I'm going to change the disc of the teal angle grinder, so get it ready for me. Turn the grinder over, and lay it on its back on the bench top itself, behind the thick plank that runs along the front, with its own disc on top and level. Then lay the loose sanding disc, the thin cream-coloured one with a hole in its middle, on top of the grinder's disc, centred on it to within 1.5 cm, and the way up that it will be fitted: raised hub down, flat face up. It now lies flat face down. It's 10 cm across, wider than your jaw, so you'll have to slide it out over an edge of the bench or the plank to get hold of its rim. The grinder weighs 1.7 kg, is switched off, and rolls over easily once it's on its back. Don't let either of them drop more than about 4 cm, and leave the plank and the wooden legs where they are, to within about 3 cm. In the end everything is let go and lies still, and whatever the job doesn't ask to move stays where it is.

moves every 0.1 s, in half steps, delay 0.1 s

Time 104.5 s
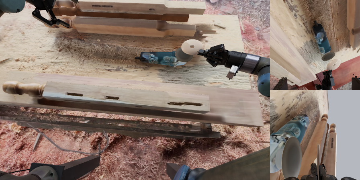C570 R571652357416525549482404519005 L444597362575566493532473591088

R471542493
R486532497
R494526499
R500518500
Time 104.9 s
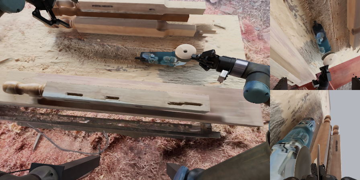C570 R566659356416525549482404519005 L444597362575566493532473591088

R500514500
R500508500
R500506500
hold
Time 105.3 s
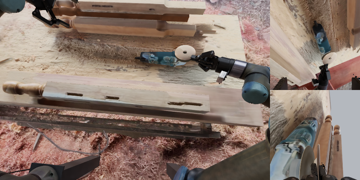C570 R567660356416525549482404519005 L444597362575566493532473591088

hold
hold
hold
R500500500500500502514
